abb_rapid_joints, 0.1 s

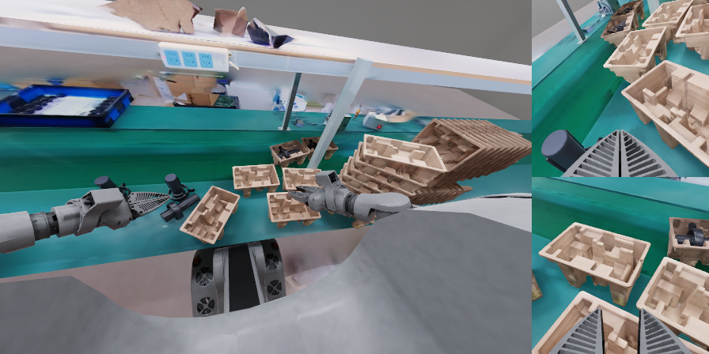R joints -122 -17 27 -157 11 -57 31, 211 -250 191, 68 29 -67, 39 -92 0, 39. L joints 114 38 -29 -121 -6 -2 -58, 241 237 196, 52 -65 -55, -85 -41 -33, 0. Base. Head -14 51. Camera -110 11 704, 61 -23 -76, -21 -97 12
T_ROB_R: MoveAbsJ [-121.7,-16.6,27.2,-156.9,11.3,-56.7,31.3], vmax, fine, tool0;
T_ROB_R: g_MoveTo 39.3;
T_ROB_L: MoveAbsJ [114.3,37.6,-29.5,-121.1,-6.4,-2.1,-57.5], vmax, fine, tool0;
T_ROB_L: g_MoveTo 0.0;
Set_base [0.0,0.0,0.0];
Set_head [-14.2,50.7];

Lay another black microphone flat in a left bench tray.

T_ROB_R: g_MoveTo 38.5;
T_ROB_L: MoveAbsJ [113.4,36.9,-28.6,-120.4,-7.1,0.8,-56.4], vmax, fine, tool0;
T_ROB_L: g_MoveTo 17.7;
